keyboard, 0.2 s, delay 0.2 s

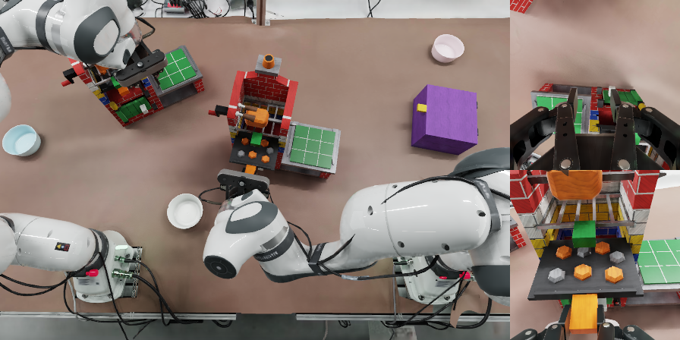R -14 845 277, 16 63 76, 98 -1 -20, 29. L -302 742 514, 0 100 0, -84 0 -55, 41. Camera 1063, 0 95 32, 100 0 0

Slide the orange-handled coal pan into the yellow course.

R> d3 w13 x29
